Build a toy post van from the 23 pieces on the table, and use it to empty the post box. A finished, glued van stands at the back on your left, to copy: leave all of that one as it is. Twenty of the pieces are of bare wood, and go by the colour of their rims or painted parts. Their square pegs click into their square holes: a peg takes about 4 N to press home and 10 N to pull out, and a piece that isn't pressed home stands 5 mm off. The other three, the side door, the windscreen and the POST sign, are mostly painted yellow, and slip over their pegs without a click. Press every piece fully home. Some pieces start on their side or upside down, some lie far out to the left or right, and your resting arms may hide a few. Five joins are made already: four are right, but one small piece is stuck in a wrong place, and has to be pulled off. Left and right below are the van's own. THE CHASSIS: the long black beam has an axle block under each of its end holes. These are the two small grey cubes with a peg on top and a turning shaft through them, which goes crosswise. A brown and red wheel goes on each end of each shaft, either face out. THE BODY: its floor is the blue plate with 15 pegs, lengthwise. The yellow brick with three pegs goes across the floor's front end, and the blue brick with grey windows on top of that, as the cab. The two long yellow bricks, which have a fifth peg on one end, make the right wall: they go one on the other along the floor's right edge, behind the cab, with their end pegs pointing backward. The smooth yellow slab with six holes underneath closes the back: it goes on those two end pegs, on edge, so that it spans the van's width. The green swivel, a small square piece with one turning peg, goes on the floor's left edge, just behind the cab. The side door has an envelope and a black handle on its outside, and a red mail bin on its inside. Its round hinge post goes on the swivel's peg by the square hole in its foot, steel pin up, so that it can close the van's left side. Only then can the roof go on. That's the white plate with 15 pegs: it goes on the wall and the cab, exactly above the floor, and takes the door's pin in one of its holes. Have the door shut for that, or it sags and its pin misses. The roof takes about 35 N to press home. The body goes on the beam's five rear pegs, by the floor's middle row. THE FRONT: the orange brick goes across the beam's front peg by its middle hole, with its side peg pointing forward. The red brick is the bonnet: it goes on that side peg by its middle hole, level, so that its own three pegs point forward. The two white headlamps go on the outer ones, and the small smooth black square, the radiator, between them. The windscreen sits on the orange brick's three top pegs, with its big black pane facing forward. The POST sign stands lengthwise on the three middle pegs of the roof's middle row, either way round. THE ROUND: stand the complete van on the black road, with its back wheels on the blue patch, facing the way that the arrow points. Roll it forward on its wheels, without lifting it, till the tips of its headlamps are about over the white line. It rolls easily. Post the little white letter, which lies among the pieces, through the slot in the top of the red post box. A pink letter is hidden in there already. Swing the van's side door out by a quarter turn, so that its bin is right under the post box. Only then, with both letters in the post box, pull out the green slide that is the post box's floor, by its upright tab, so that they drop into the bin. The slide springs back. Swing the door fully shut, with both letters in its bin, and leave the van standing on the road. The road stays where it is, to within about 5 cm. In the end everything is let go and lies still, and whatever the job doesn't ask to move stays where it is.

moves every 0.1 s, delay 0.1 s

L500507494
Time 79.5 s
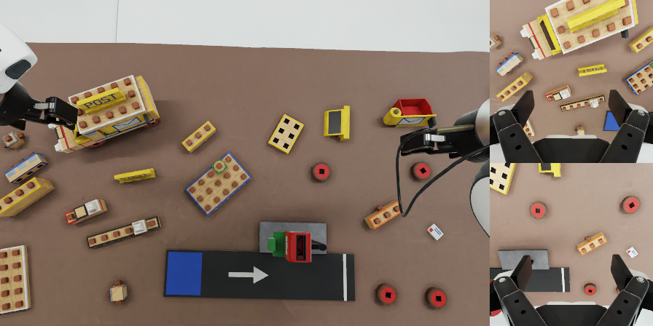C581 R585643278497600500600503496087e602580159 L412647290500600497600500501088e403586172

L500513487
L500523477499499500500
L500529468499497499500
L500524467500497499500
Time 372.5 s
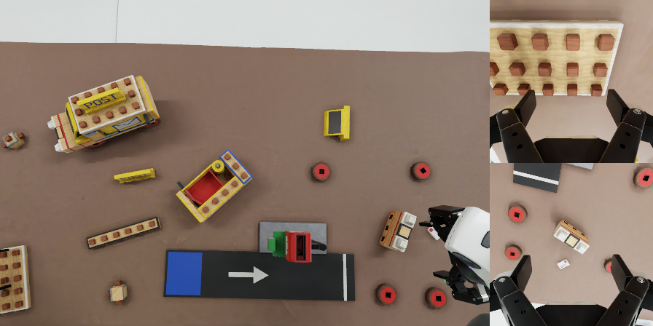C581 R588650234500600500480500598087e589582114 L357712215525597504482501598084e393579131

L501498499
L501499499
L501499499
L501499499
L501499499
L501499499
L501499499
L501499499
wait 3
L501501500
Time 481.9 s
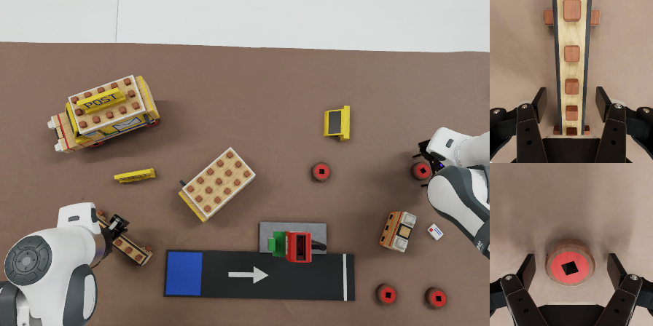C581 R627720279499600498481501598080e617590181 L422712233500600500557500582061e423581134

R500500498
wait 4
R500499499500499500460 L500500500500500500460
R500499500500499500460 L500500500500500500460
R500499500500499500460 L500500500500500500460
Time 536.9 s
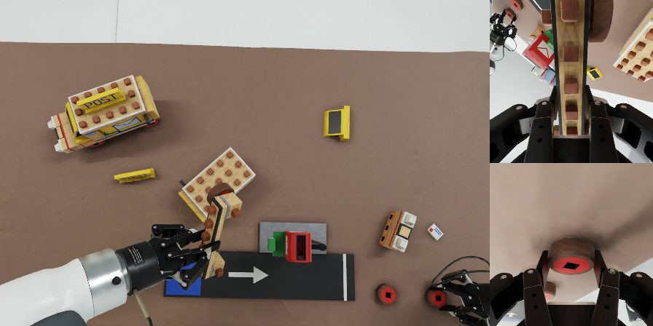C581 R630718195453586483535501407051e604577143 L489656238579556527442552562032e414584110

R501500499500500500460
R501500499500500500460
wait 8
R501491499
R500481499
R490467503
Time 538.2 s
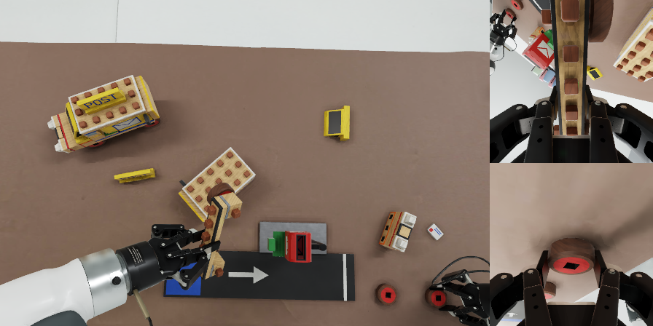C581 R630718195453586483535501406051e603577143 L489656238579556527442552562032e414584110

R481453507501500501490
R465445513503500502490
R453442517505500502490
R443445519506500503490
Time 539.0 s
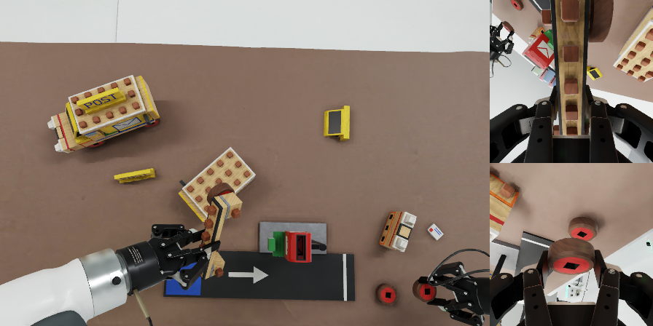C581 R607694206443582491537516408051e588580126 L489656238579556527442552562032e414584110

R454471507506501506490
R454470507506500506490
R454470507506500506490
R453469506506500506490
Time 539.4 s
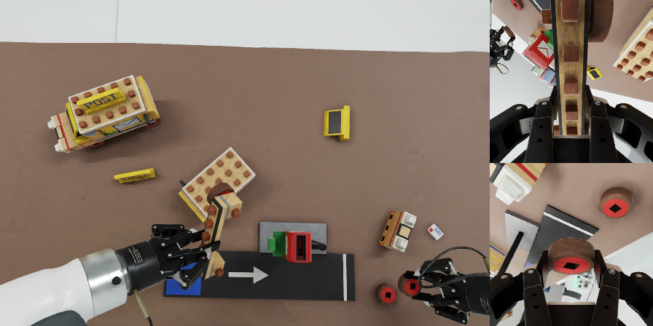C581 R596688210438578496536524410051e585582119 L489656238579556527442552562032e414584110

R452469506506500506490
R452469505507500507490
R453469505507500507490
R453470504507500507490
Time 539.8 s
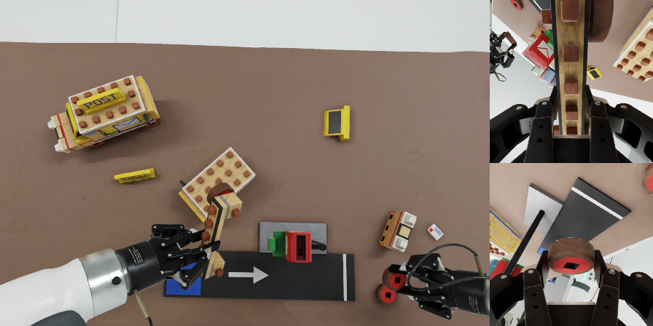C581 R584681215432574502534534413051e584584113 L489656238579556527442552562032e414584110

R453470504507500507490
R453470504507500507490e494515469
R453470505508500507490e495515470
R455471505508500507490
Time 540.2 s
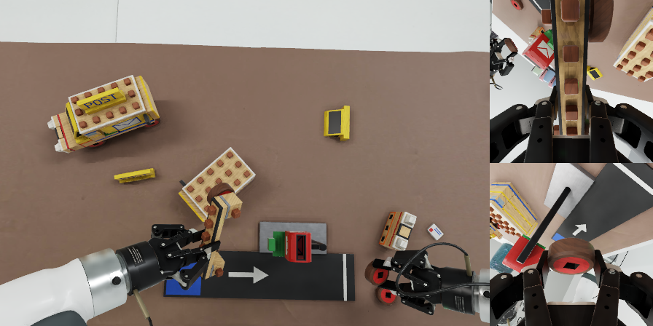C581 R571673219426567508532545416051e584585108 L489656238579556527442552562032e414584110

R455471505508500507490
R455471505509500507490
R455471505509500506490
R455470505509500506490
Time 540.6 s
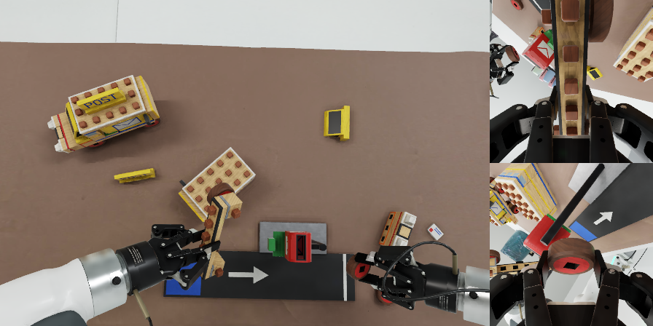C581 R557665224420559515526555421051e583587104 L489656238579556527442552562032e414584110

R455469505509499506490
R455468506510499506490
R455467507510499506490
R455467507509498506490
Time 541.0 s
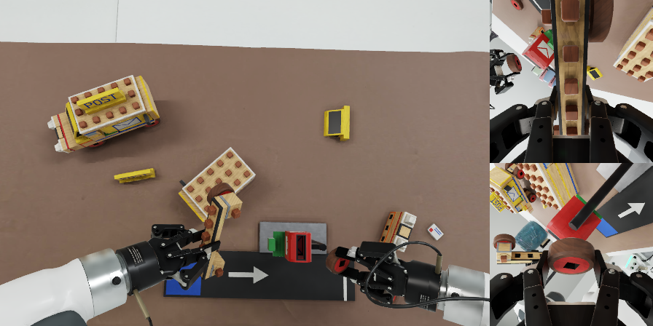C581 R547659228417553520522563426051e584588101 L489656238579556527442552562032e414584110

R455467507509498506490
R454466507509498506490
R453467508508498506490
R453467508508498506490
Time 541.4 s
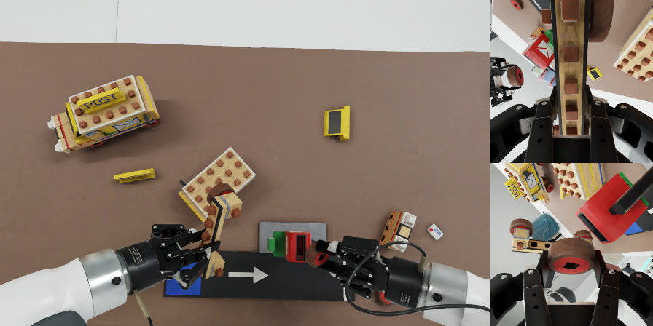C581 R535652232415546525518571432051e584589100 L489656238579556527442552562032e414584110

R452468510507498506490
R451469511506498506490
R450471512505497506490
R450473514504497505490
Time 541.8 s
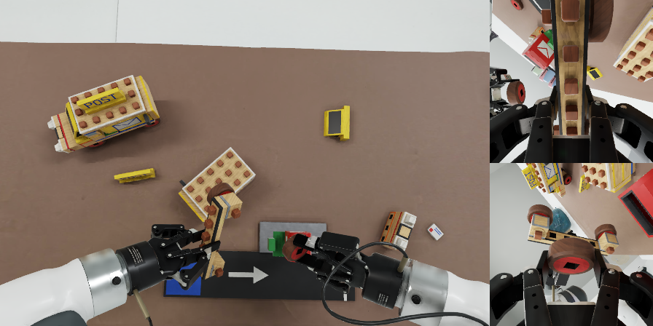C581 R522643236413539529514577438051e584589101 L489656238579556527442552562032e414584110

R453476514504497505490
R457479513503497505490e511485527
R466482509502497504490e511487523
R471486508501497503490
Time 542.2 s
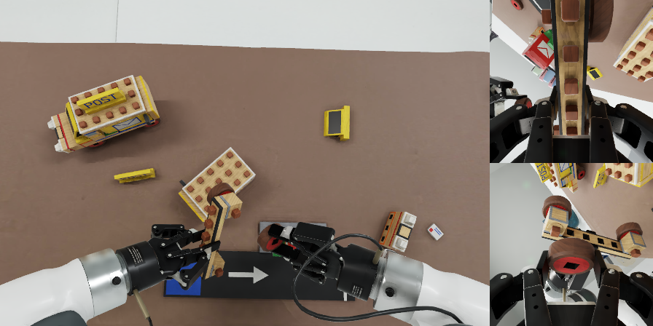C581 R512640240412536531512580441051e584586106 L489656238579556527442552562032e414584110

R474489507500497503490
R475491506500497503490
R476491505500497503490
R479490503500497502490
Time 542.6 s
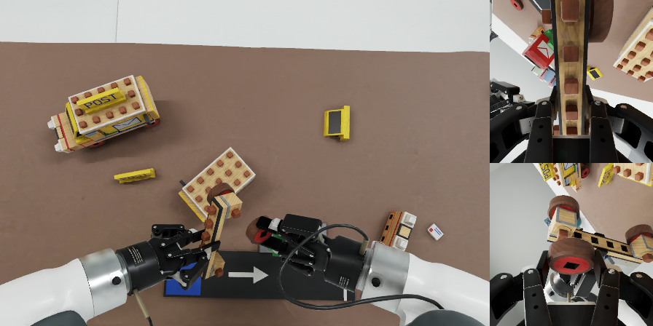C581 R508640243412535530511580441051e585584110 L489656238579556527442552562032e414584110

R482491503501497502490
R483492503501498502490
R484494504
R484494504
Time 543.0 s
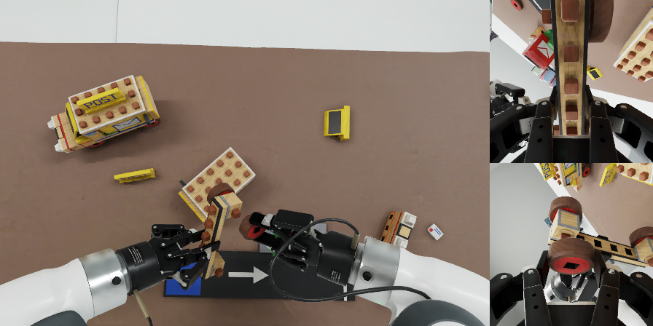C581 R505640244411535530512580441051e585583114 L489656238579556527442552562032e414584110

R486493503500498502490
R488491502500498502490
R490489501501498502490
R491489500501498502490
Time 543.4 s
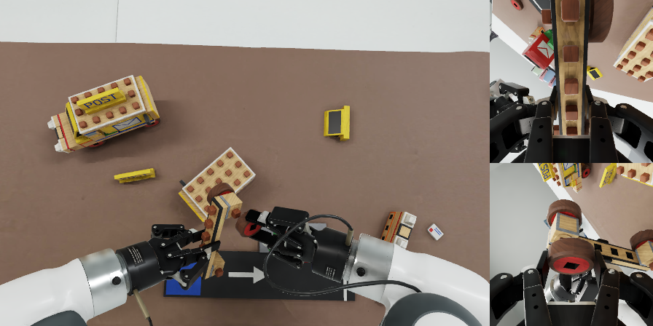C581 R504641245411535530512580441051e586582116 L489656238579556527442552562032e414584110

R491489499501498502490
R491489498
R491490498
R493494498
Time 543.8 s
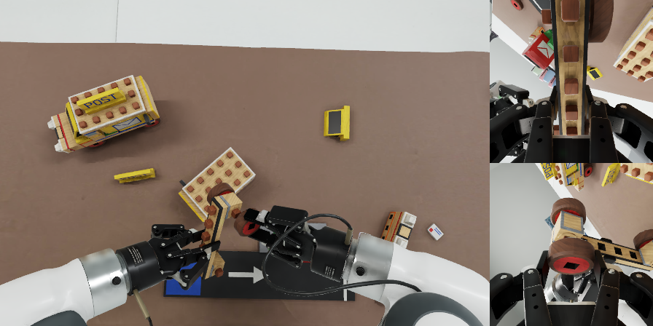C581 R503639246411534530511580442051e586582116 L489656238579556527442552562032e414584110

R496497498
R498499498
R499500497
R499500498
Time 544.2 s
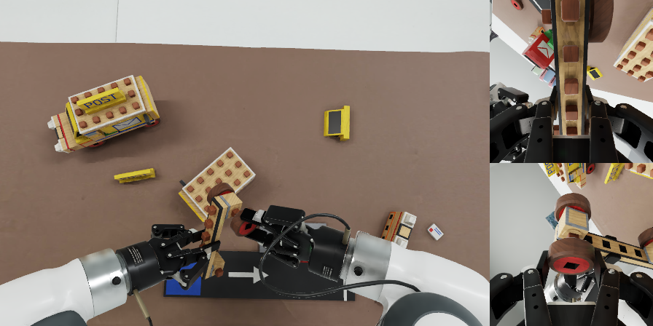C581 R502639246410534529511580442051e586582117 L489656238579556527442552562032e414584110

R500500498
hold
hold
hold
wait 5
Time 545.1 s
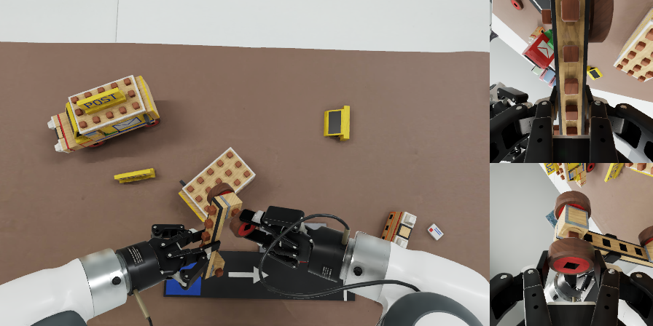C581 R501638245410533529511580442051e586582117 L489656238579556527442552562032e414584110

hold
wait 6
R500499500500501500490
R499499501499503500490
R499500501499504501490
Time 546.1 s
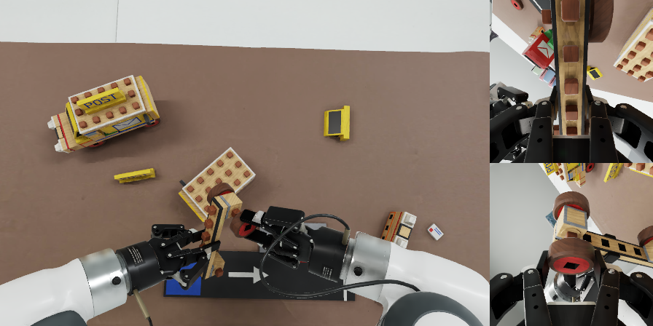C581 R501639245410533529511580441051e586582117 L489656238579556527442552562032e414584110

R499500501498504501490
R500502501498503500490
R500502501499503500490
R500501502
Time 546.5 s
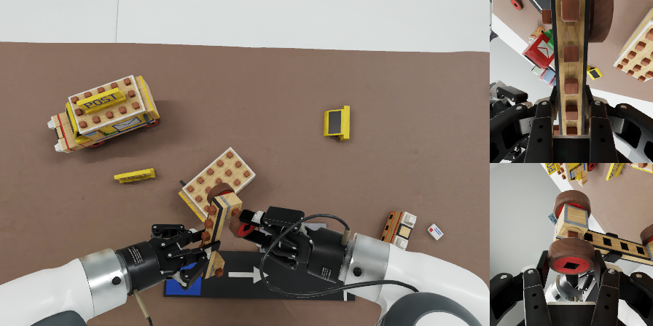C581 R501639245410532529509580440051e586582117 L489656238579556527442552562032e414584110

R500502502
R499502501
R499502501
hold
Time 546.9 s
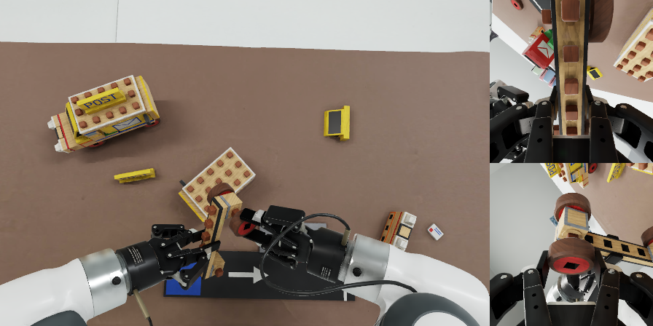C581 R501639246410532531507580440051e586582117 L489656238579556527442552562032e414584110

R499500501
hold
R500499502
R500499502
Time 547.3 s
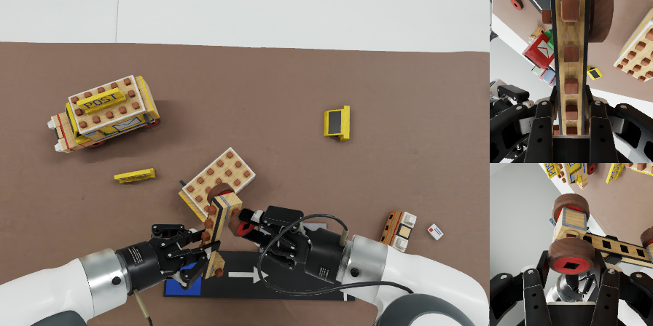C581 R501640246411532531507579440051e586582117 L489656238579556527442552562032e414584110

R500499502
R499500503
R499500503
R499500503
R499500503
R499500504
R499500504
R499500504
R499501503
R498501502
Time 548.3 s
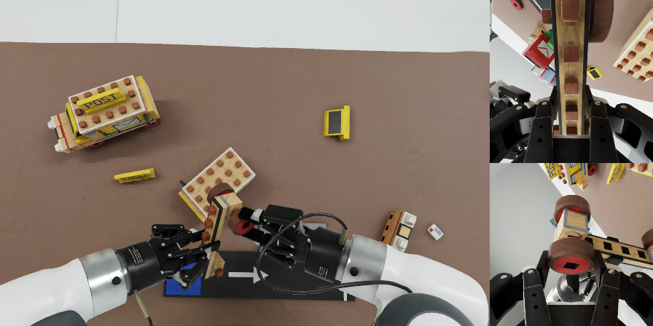C581 R501639246411532532507579440051e586582117 L489656238579556527442552562032e414584110

R498502502
R498502502
R498502502
R498502503
R498502503
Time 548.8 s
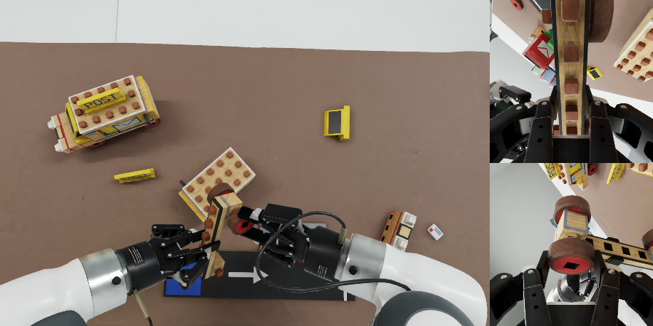C581 R500640247411532532507579439051e586582117 L489656238579556527442552562032e414584110

R498502503
R498502503
R499502502
hold
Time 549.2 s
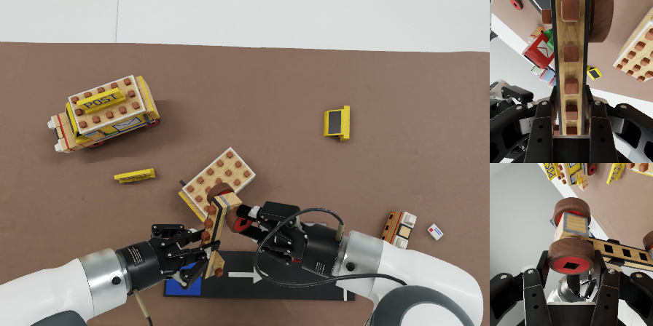C581 R500640247411532531507579439051e586581119 L488656238579556527442552562032e414584110

hold
hold
hold
R500501501 L501499499
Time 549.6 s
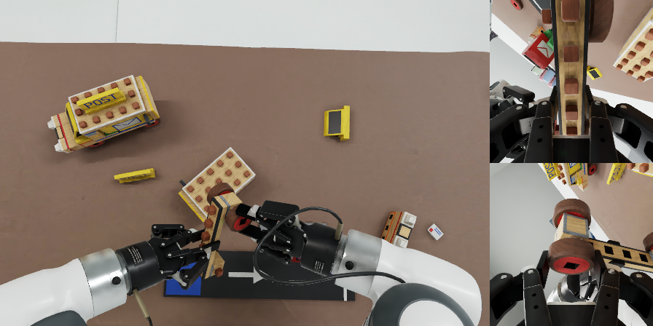C581 R499641248411532531507579439051e586581120 L488656238579556527442552562032e414584110

R499503502 L503498498501501499490
R498504503499500500490 L504497497
R498505503 L505496496501502500490
R497506504 L507495495
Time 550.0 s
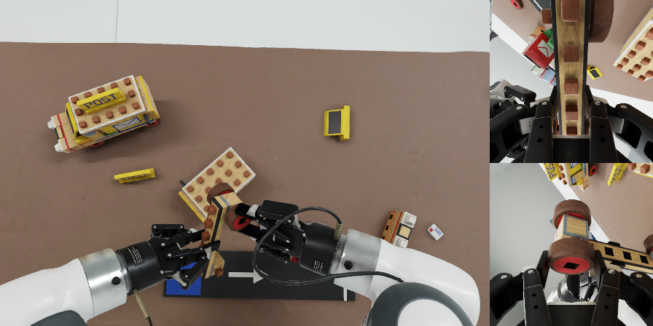C581 R499641248411532531507579440051e586581120 L488656238579555527442552562032e414584110

R497507504 L508494494502503500490
R496508505 L509493493502503500490
R496509505498500500490 L511492492502504500490
R497508504 L512491491502504500490
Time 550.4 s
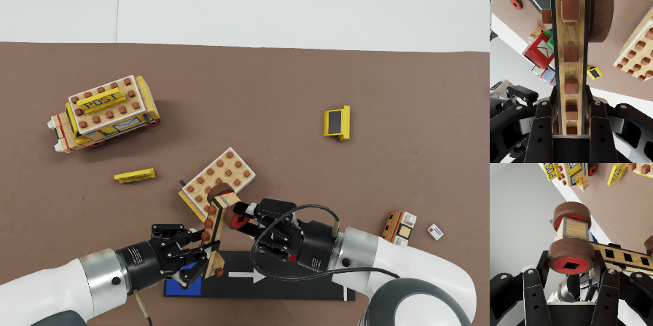C581 R498642249411532531507579439051e586581122 L488656238579555527442552563032e414584110

R498507503 L514489490502504499490
R499507503 L516488488502505499490
R499507502 L517487487503506499490
R499507502 L517487487503506499490
R499507502 L517487487503506499490
R499507502 L517487487502506499490
R499507502 L517487487502506499490
R499507502 L517487487502506499490
R499507502 L517487487502506499490
R499507502 L517487487502506499490
R499507502 L517487487502506499490
R500504501 L517487487502506499490
R500501500500500500490 L517487487502506499490
R500501500500500500526 L517487487502506499490
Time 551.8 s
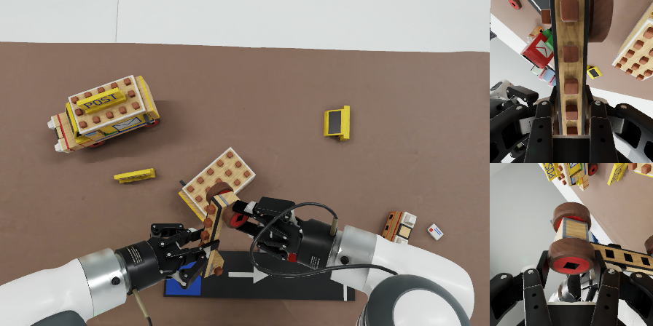C581 R498642249410532531507579439051e586581122 L488656239578556528441551563032e414584110

R500501500500500500526 L517487487502506499490
R500501500500500500526 L517487487502506499490
R500501500500500500520 L515488488502504499490
R500501500500500500508 L506493495
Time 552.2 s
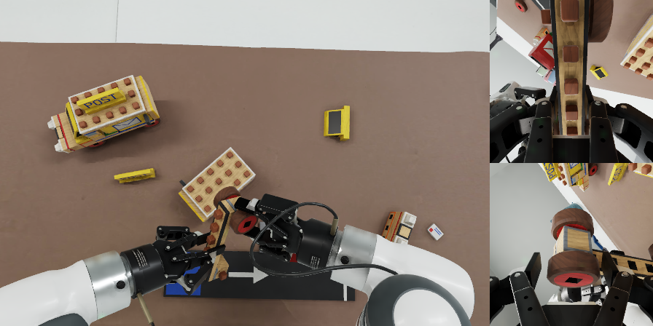C581 R498642249410532531507579439073e586581123 L492654236580554525445551566032e414584110

L498498499
L496501502
L495503502
L495503502
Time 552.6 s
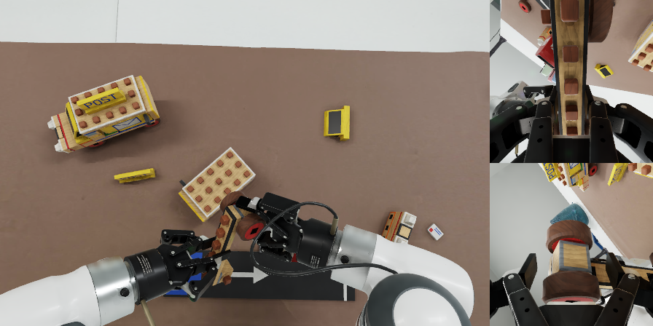C581 R498642249410532531506579439077e586581123 L494652235581554525446550568032e413584108

L496503502
L497502502
hold
hold
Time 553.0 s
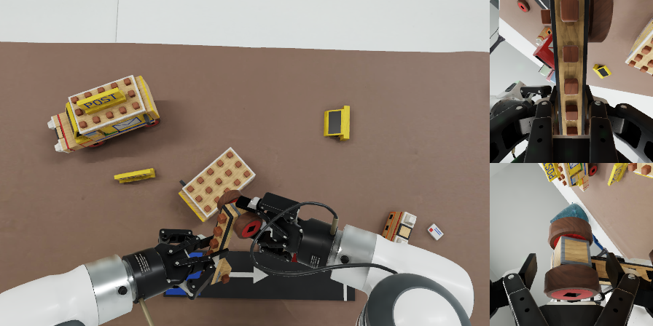C581 R498642249410532531506579439077e586581123 L493653235580554525445550567032e414584109

hold
hold
hold
R509497497 L492503503
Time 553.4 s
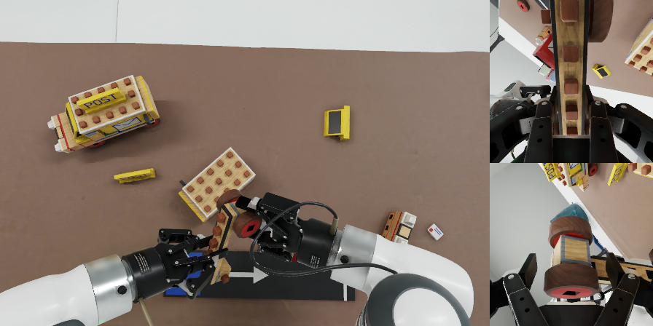C581 R498642249410532531506579439077e586581123 L492653236580554525445551566032e414584109

R518493494 L483505506
R531489489 L474504510499496498490
R542486482 L467501513498492496490
R542487477 L470499511499491495490
R545495470499498497500 L474496509498490493490
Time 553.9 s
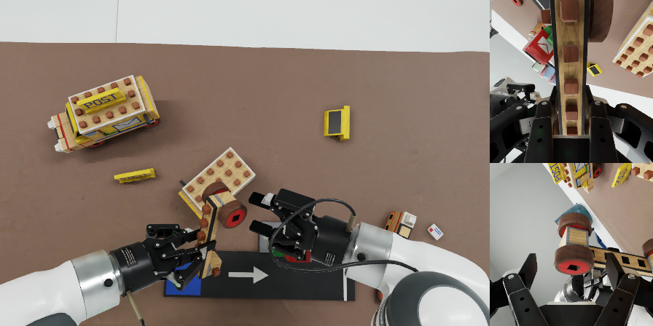C581 R507638251410529533504580440077e587581120 L484654240579553530441554561032e414584108

R545502466497498495500 L478493507498489492490
R547508464496498494500 L479492507498487492490
R547515463495497492500 L479491508497486491490
R545521463494496491500 L479491508497486491490
